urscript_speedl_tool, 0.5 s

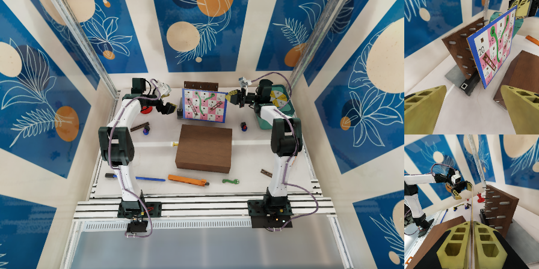R 120 745 647, -99 4 16, 17 39 91, 3. L -166 775 647, 75 52 42, 51 -3 -86, 89. Camera 973, -1 87 50, 100 1 0

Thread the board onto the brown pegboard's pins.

speedl(in_tool([0.001, 0.000, 0.000, 0.00, -0.01, -0.01]), a=5) # right
rq_move(255) # right
speedl(in_tool([0.000, 0.000, 0.000, 0.00, 0.00, 0.00]), a=5) # left
rq_move(7) # left
